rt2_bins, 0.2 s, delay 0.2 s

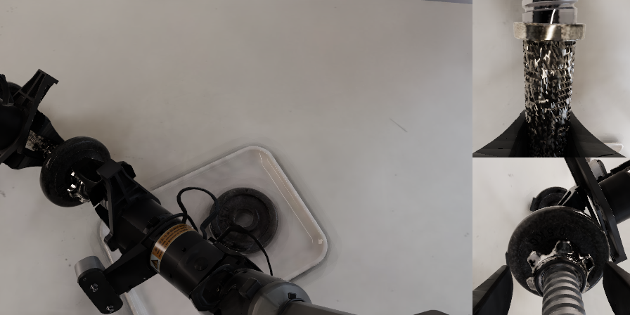R 329 176 102, 54 79 -28, 23 17 96, 68. L 396 261 63, 16 -41 -90, 82 -45 35, 23. Camera 92 -18 647, 48 5 -88, 11 -99 0

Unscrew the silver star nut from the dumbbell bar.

0 128 128 128 170 198 111 82 127 127 128 128 129 129 255
